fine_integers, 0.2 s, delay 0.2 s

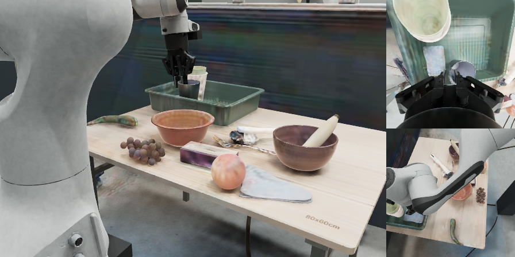R 701 225 107, -3 -13 -99, -18 -97 13, 22. Camera -266 -377 363, 81 47 -35, 50 -87 0
70137,22490,10709,29944,-2822,-257,2219

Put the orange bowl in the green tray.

69060,21728,15155,30339,-2685,-171,2321
